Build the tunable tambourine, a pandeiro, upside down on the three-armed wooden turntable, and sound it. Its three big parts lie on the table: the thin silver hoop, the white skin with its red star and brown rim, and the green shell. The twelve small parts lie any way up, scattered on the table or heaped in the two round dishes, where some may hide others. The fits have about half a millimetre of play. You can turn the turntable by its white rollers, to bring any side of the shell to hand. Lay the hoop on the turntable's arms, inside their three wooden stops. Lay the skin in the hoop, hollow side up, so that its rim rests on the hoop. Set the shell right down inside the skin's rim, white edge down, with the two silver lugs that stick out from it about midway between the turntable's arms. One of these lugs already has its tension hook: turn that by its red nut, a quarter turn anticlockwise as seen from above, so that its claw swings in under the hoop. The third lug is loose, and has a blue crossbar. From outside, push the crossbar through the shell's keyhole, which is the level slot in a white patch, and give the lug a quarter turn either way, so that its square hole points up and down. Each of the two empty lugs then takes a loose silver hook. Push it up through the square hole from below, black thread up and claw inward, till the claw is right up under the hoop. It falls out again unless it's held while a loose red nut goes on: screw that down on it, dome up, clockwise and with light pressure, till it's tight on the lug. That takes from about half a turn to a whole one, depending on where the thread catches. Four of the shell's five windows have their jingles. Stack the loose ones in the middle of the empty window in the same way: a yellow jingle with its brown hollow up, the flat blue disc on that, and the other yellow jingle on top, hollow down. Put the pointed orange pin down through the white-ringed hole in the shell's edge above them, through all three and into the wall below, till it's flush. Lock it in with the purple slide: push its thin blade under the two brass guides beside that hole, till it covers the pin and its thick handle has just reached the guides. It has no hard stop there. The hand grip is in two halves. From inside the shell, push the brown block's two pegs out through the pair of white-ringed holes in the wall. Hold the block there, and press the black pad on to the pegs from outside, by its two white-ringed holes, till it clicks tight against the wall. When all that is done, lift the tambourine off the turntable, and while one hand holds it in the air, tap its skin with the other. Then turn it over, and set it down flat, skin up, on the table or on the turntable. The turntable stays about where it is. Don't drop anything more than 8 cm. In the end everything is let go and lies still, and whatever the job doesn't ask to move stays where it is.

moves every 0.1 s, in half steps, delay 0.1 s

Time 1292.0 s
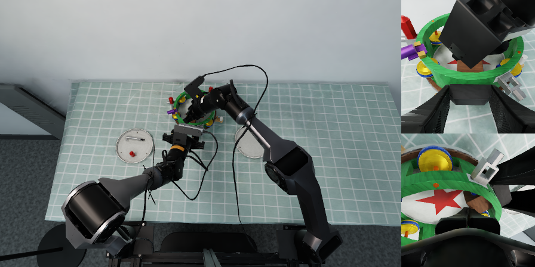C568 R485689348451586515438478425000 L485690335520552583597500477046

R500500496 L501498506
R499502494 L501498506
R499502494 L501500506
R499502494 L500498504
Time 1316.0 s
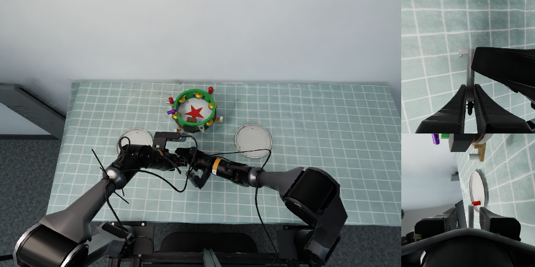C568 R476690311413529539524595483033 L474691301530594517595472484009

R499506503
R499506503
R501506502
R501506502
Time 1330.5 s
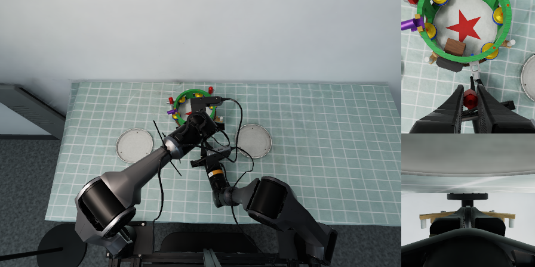C568 R499706328470526592405499469008 L495674326496593537600501508015

L517516502502508499490
L512514500500508500490
L507510501
L504506500
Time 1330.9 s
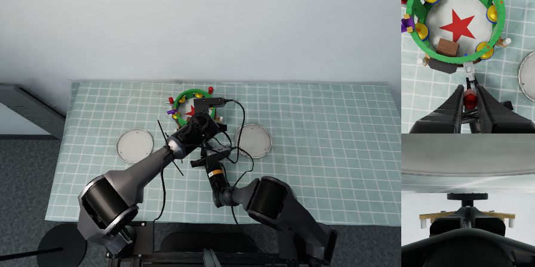C568 R499706328470526592405499469008 L497676326498593537600500505015

L502506499
L502504499
hold
hold
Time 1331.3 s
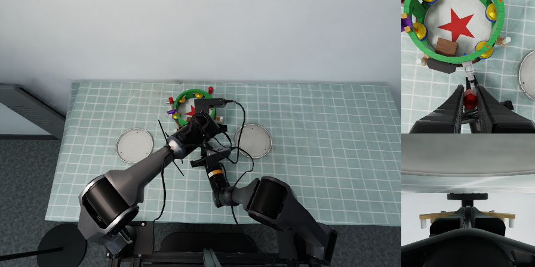C568 R499706328470526592405499469008 L497676326498593537600500504015

hold
hold
hold
hold
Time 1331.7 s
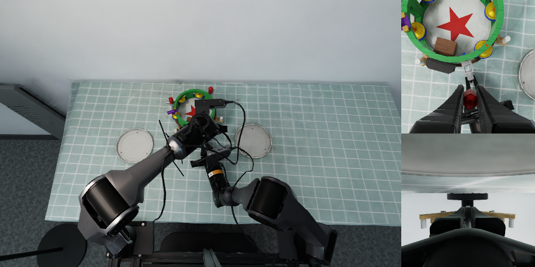C568 R499706328470525592405499469008 L497677326498593537600500504015

hold
R498500505
R497498511497500499492
R496500514
R496502514
R494500515
R495500512
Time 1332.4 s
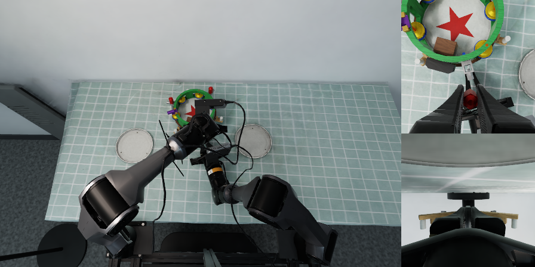C568 R499706330471526592405499470008 L497677326498593537600500503015

R495502512496500497492
R494502510
R494502510
R498504508
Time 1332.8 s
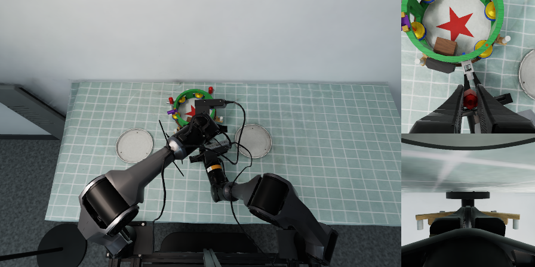C568 R498705332470526592405499470008 L497677326498593537600500503015

R499502507
R498500505
R499498503
R498496501
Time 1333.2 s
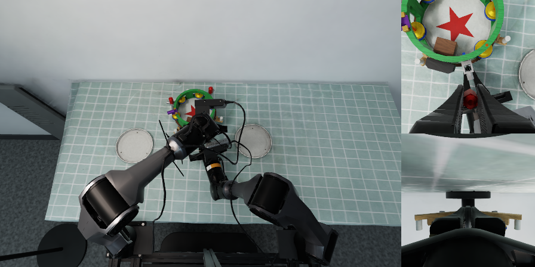C568 R498705333471526592405499470008 L497677326498593537600500503015

R500494500
R500490500
R500488500
R498484501
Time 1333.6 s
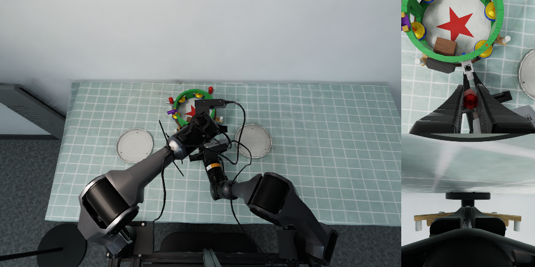C568 R498705333471527592405500470008 L497677326498593537600500503015

R500486500
R501490502
R501492502
R503492501
